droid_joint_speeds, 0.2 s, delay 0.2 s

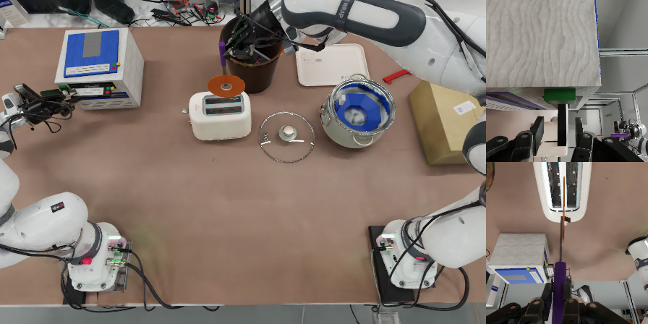R joints 29 13 14 -96 45 132 104, 470 61 421, -6 73 -68, -100 -9 -1, 16. L joints 28 38 16 -118 -82 76 69, 512 633 156, 47 -88 -1, 1 0 100, 36. Camera -94 17 1061, 35 0 -94, -1 -100 -1

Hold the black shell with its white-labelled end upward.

[0.00, 0.00, 0.00, 0.00, 0.00, 0.00, 0.00, 1.00, 0.00, 0.00, 0.01, 0.00, 0.00, -0.01, 0.00, 0.62]
